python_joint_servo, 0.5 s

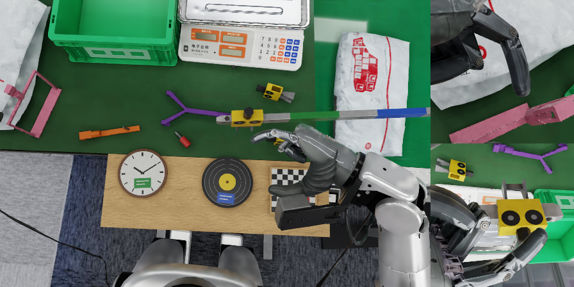R joints -20 -19 14 -124 20 55 -3, 302 -98 340, -15 69 -70, 88 42 23, 73, tips 78 110 125, 71 168 132, 26 100 80, 22 99 84, 8 124 87. L joints -15 55 -33 -61 33 -6 -27, 406 485 171, 43 -75 -50, -87 -50 -1, 36, tips 42 -129 118, 23 -142 148, -11 -109 87, -17 -112 85, -26 -133 88. Camera 209 -22 908, 20 2 -98, 9 -100 0
right.servo_j([-0.351, -0.324, 0.244, -2.158, 0.343, 0.957, -0.054])
right.gripper.move(0.073)
right.move_thumb(0.078, 0.110, 0.125)
right.move_index(0.071, 0.168, 0.132)
right.move_middle(0.026, 0.100, 0.080)
right.move_ring(0.022, 0.099, 0.084)
right.move_little(0.008, 0.124, 0.087)
left.servo_j([-0.264, 0.963, -0.575, -1.070, 0.578, -0.098, -0.480])
left.gripper.move(0.036)
left.move_thumb(0.042, -0.129, 0.118)
left.move_index(0.023, -0.142, 0.148)
left.move_middle(-0.011, -0.109, 0.087)
left.move_ring(-0.017, -0.112, 0.085)
left.move_little(-0.026, -0.133, 0.088)

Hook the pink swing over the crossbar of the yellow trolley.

right.gripper.move(0.072)
right.move_thumb(0.078, 0.109, 0.126)
right.move_index(0.071, 0.169, 0.132)
left.servo_j([-0.353, 0.891, -0.607, -0.960, 0.536, -0.127, -0.482])
left.gripper.move(0.040)
left.move_thumb(0.042, -0.130, 0.118)
